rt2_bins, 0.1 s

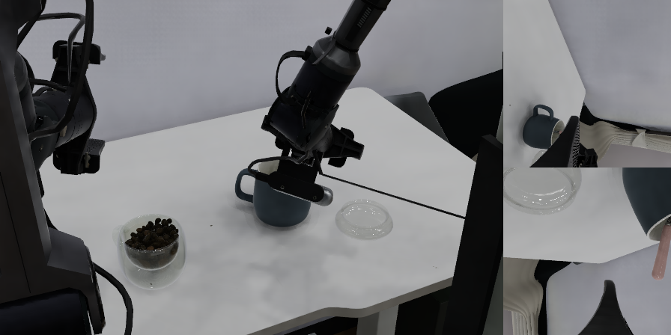R 336 -154 144, 61 -50 -62, 71 69 14, 54. L 337 168 289, 79 -54 -29, 23 -18 96, 99. Camera -435 326 669, 76 -37 -53, -43 -90 0

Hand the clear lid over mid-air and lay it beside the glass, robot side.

0 124 125 126 127 131 129 13 128 128 128 128 128 128 1
